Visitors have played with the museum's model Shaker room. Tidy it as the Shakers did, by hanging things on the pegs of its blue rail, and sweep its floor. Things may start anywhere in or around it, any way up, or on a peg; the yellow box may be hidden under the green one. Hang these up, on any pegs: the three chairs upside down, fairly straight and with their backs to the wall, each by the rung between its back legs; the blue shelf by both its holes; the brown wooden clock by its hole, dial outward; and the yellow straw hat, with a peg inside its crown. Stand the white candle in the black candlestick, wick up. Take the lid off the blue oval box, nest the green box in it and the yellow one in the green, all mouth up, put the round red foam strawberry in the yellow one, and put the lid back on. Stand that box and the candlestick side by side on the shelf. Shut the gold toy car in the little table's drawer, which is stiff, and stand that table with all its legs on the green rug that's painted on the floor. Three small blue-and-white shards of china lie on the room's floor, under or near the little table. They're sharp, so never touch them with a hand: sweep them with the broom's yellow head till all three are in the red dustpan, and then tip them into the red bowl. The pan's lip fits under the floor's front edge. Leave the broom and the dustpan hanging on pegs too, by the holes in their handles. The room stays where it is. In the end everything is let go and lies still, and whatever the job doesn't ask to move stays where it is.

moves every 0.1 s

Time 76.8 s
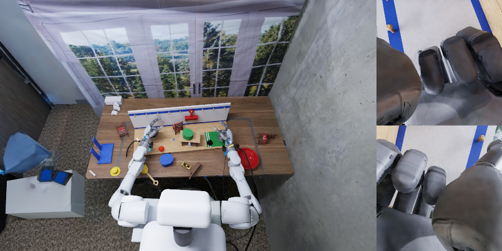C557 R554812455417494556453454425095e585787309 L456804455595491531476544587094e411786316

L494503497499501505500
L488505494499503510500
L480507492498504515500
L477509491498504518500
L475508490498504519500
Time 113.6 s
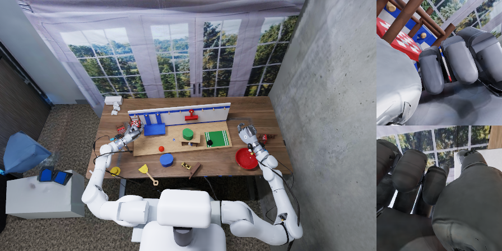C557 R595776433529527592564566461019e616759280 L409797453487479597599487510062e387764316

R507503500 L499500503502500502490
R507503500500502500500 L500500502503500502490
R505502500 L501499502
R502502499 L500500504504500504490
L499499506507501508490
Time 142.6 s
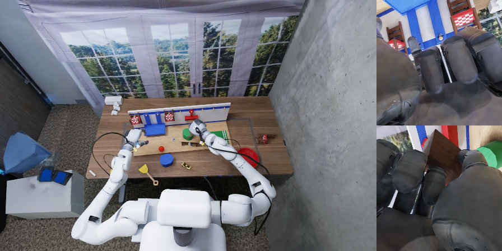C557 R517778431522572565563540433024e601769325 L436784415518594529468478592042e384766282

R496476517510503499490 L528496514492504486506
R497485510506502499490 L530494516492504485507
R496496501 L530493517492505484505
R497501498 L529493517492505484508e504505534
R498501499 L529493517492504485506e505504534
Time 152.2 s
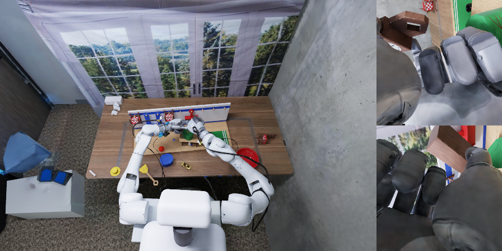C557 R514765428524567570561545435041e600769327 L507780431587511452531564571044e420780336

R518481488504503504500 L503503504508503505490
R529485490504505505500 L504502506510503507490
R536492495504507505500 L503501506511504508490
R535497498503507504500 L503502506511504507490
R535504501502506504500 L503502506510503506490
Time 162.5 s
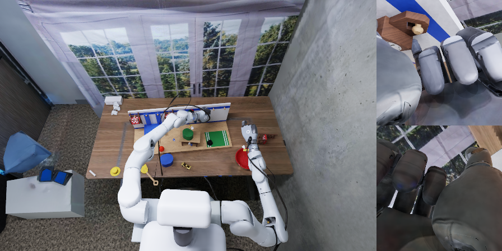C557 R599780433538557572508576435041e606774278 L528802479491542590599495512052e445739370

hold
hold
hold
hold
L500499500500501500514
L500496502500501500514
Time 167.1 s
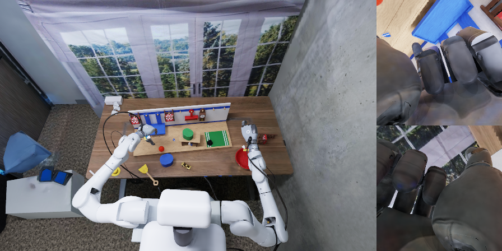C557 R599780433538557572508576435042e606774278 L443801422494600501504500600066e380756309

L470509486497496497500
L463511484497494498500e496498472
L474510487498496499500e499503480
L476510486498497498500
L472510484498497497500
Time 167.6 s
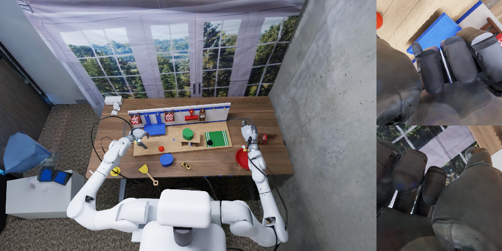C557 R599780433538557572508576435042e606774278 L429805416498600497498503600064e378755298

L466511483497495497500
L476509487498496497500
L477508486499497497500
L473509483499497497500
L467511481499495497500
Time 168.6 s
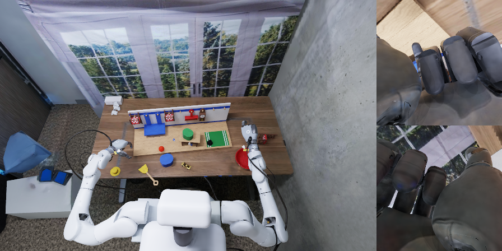C557 R599780433538557572508576435042e606774278 L402813402507600495487506599064e380758279

L478508486500496498500
L475509483501496497500
L468512479501495497500
L477509485500496498500
L479509485500496498500
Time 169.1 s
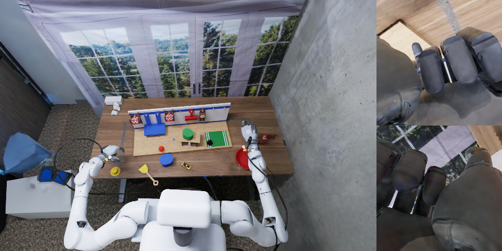C557 R599780433538557572508576435042e606774278 L390817395511599496481506598064e382760271

L476510482502496498500
L470515478501494498500
L479511484500496498500
L480512485501496498500
L479513485503495498500
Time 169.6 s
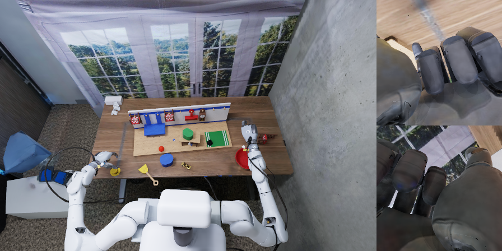C557 R599780433538557572508576435042e606774278 L379822387515599500474504597064e384761266

L478516482502494498500
L483513485501496498500
L489507492
L493507495501497499500
L495509496502497498500
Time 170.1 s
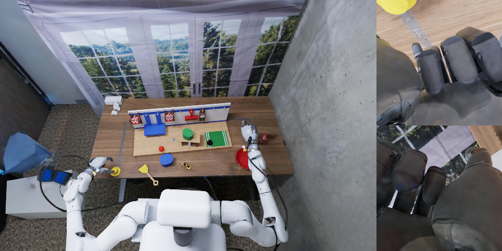C557 R599780433538557572508576435042e606774278 L372828382517598503468502595064e387762263

L495511494501497498500
L496509496
L498506498501499499500
L498506498501499499500
L498507497501498499500
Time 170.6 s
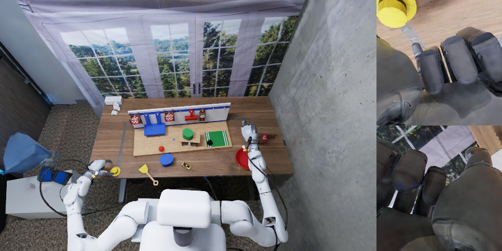C557 R599780433538557572508576435042e606774278 L370832380519598505465502594064e388764262

L497506498
L498505499501499499500
hold
hold
hold
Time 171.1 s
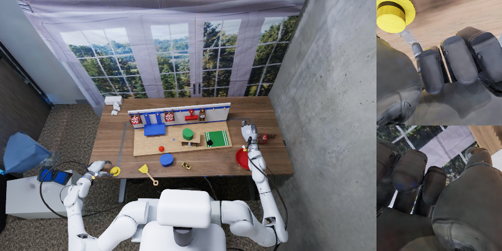C557 R599780433538557572508576435042e606774278 L370833380520598506464501593064e389765262

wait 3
L503510501
L505520502
L506522501
L505518501
L505509502500500500478
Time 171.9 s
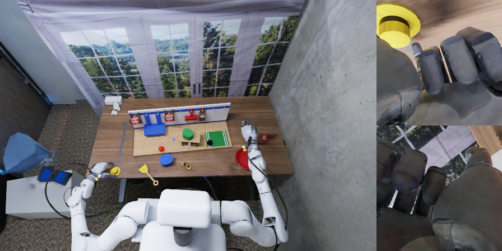C557 R599780433538557572508576435042e606774278 L371841380519598506464501593057e390767264

L507502503500500500478
L504499503500500500460
L502500501500500500460
L500500499500500500466
L500501499500500500466
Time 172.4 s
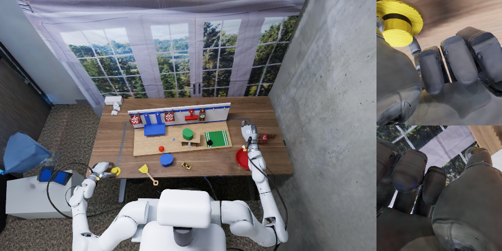C557 R599780433538557572508576435042e606774278 L373841381519598507464501593037e390767263

L500501499500500500466
L500493499
L500485500
L499478500
L498476499
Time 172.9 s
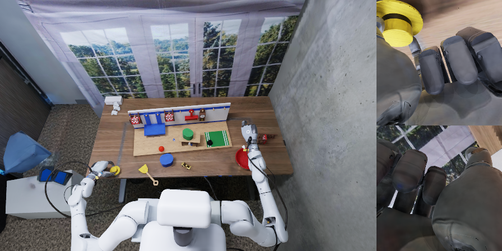C557 R599780433538557572508576435042e606774278 L373835381520598507464501593037e390766262

L498485499
L498495499
hold
hold
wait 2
L505489504503503503490
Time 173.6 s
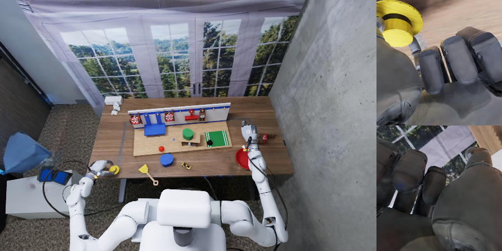C557 R599780433538557572508576435042e606774278 L373832381519598507464500593037e389765260

L510479508505506506490
L518477514507508508490
L523481517507509508490
L524484516506508506490
L525487517506507506490
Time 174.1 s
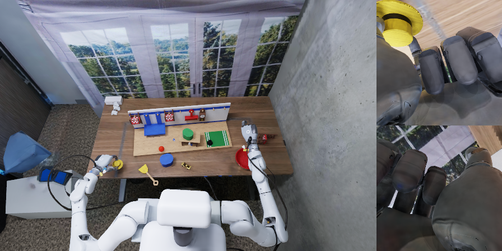C557 R599780433538557572508576435042e606774278 L382823387508598516478486597037e389765260

L528488521507508507490
L531489522507508507490
L521493514504505504490
L521492515504505504490
L525492519505506506490
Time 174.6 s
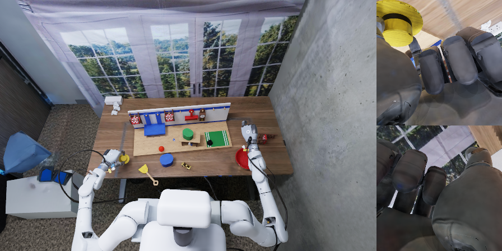C557 R599780433538557572508576435042e606774278 L394819396499597524490476596037e390766262

L533490522506508506490
L522493515504505503490
L521493515504505503490
L525493519505506506490
L533491522506507506490
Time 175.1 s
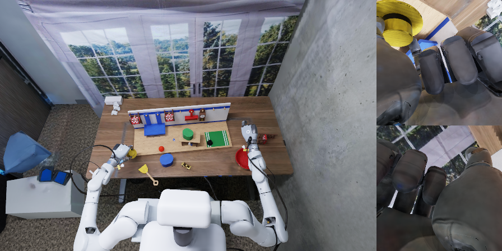C557 R599780433538557572508576435042e606774278 L406816404494594533502467595037e389769267

L523493515504505504490
L522494514504505504490
L526493519506505506490
L534491522506507506490
L523493514504505503490
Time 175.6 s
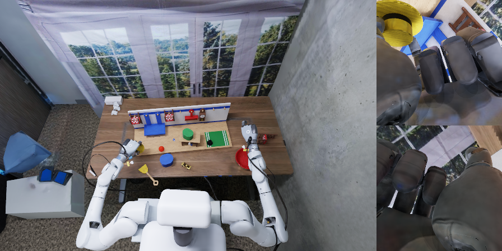C557 R599780433538557572508576435042e606774278 L418813412489591541514461591037e389771273

L522493515504505503490
L526493518505505506490
L533491521506507506490
L523493514504505503490
L522493514504504504490
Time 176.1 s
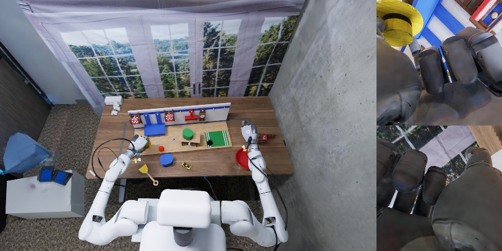C557 R599780433538557572508576435042e606774278 L430810419485586549524456586037e389773281

L526492518505505506490
L534491521506507506490
L522493515504505504490
L523493514504505504490
L527492518505505506490
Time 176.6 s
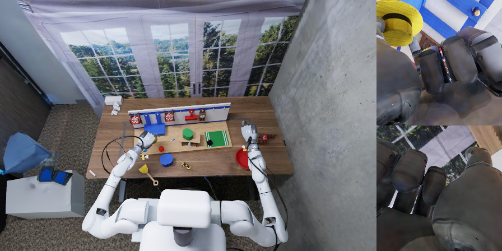C557 R599780433538557572508576435042e606774278 L442808426482580557536452580037e390775289

L533491520506506506490
L522492514504504503490
L522493514504504503490
L526493517505505506490
L534492519505507506490
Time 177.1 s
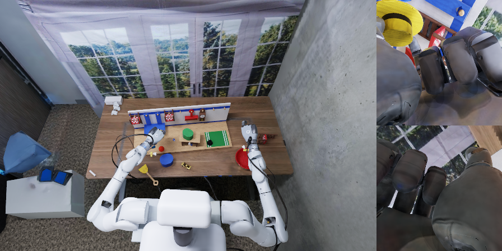C557 R599780433538557572508576435042e606774278 L455805434480573565547449572037e393777300

L523493514504504503490
L523493514504504504490
L528493516505505506490
L535491519505506506490
L523493513503504503490
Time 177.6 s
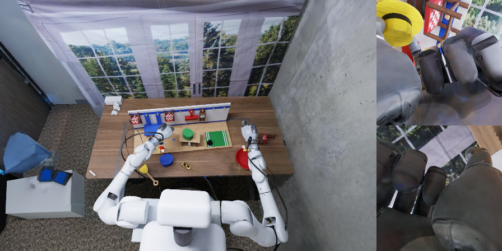C557 R599780433538557572508576435042e606774278 L467802441479567572557449564037e397778310

L524493512504504503490
L528494515505505505490
L537493517505506506490
L524493512504504504490
L525493511504504503490
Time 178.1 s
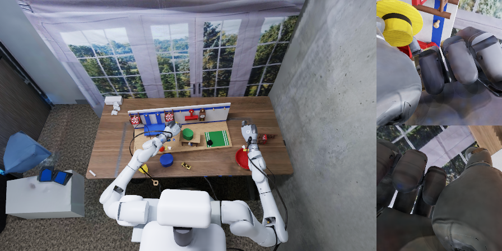C557 R599780433538557572508576435042e606774278 L479800447478559578565449556037e402779320

L530495513504505505490
L539494514505506505490
L526494510504504503490
L526496508503504503490
L531497510504505505490
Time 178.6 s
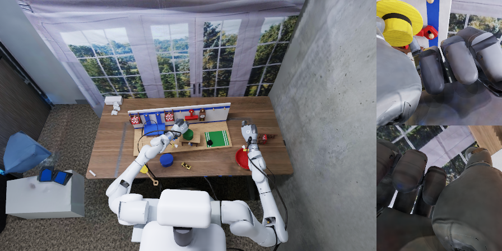C557 R599780433538557572508576435042e606774278 L493799452480552583573452548037e409779328

L540496511504506505490
L527496507503504503490
L527495506503504503490
L532497508504504504490
L540496509504505504490
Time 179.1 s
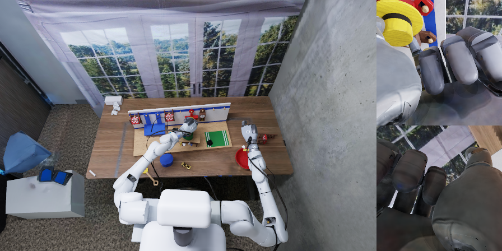C557 R599780433538557572508576435042e606774278 L507798455482545588580454540037e417779336

L528496505503504502490
L527495506503504502490
L531496509504504504490
L540495508504505504490
L528495505503503502490
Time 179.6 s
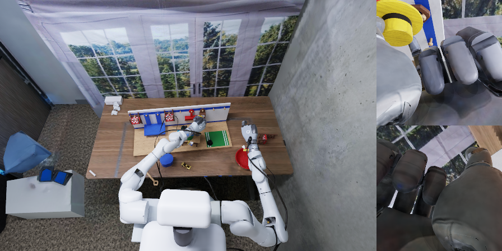C557 R599780433538557572508576435042e606774278 L522797458485539591584457532037e426777343

L527495506503503503490
L532496509504504505490
L540494509505506505490
L527494506504504503490
L525495508504503503490
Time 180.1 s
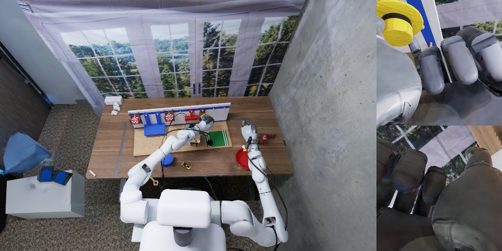C557 R599780433538557572508576435042e606774278 L535795462488531594589461524036e435773350

L527496511504504504490
L529496509504505504490
L524494509504504504490
L515496506503502503490
L511496507503502502490
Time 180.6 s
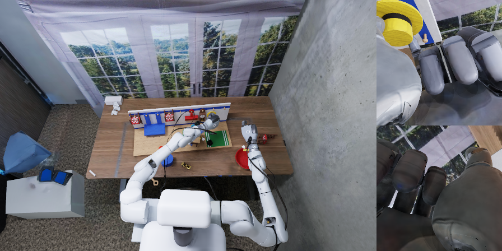C557 R599780433538557572508576435042e606774278 L545794466492525596592465517036e444768354

L509498508502502503490
L508499508502502503490
L509496507502502502490
L507498506502502502490
L507497505502502502490
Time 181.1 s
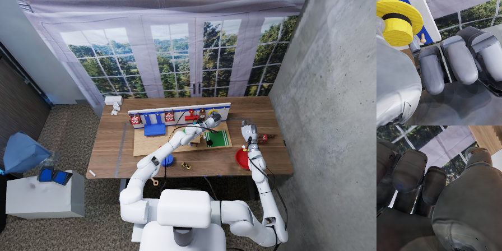C557 R599780433538557572508576435042e606774278 L548794470493522597594468514036e448765357

L506498505502502502490
L506498505502501502490
L504498503
L504498500
L502499500
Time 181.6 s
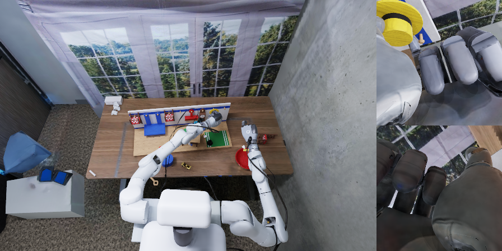C557 R599780433538557572508576435042e606774278 L549794471494520598594469512036e450763358

hold
hold
L502499500
L502499500
L502499500
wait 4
L500499502
L499500505
L499500508
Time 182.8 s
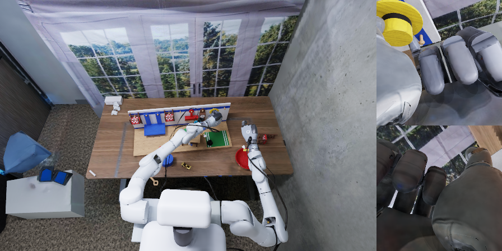C557 R599780433538557572508576435042e606774278 L550794473494520598595470512036e451762359

L500499506
L500499505
L499500506500501500490
L498501508
L498499506
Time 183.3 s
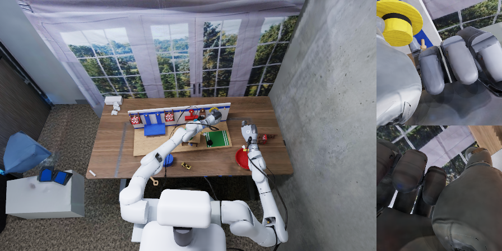C557 R599780433538557572508576435042e606774278 L549794476495520598595470511036e453760360

L500499505
L500500506
L499500508
L499499505
L499501504
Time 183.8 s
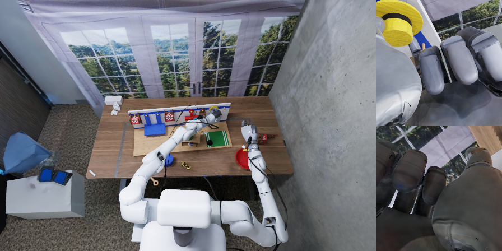C557 R599780433538557572508576435042e606774278 L549795478495520598595470511036e456758361

L499504504
L499505504
L500502502
hold
hold
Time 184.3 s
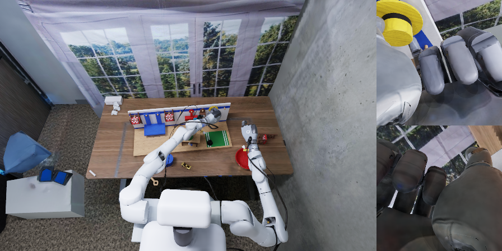C557 R599780433538557572508576435042e606774278 L549796479495520598595470511036e457757361

hold
hold
L500500500500500500514
L500500500500500500514
L500500500500500500512
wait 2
